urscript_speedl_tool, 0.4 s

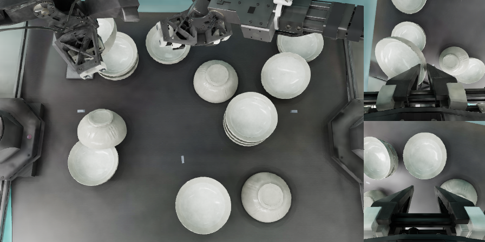R -3 665 367, -32 93 18, 93 28 25, 38. L -177 577 303, 10 99 13, 37 8 -92, 10. Camera 799, -1 96 26, 100 1 0

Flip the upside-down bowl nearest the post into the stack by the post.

speedl(in_tool([0.077, 0.086, 0.052, 0.16, -0.23, 0.45]), a=5) # right
rq_move(106) # right
speedl(in_tool([-0.004, 0.022, 0.146, 0.45, -0.19, 0.44]), a=5) # left
rq_move(255) # left
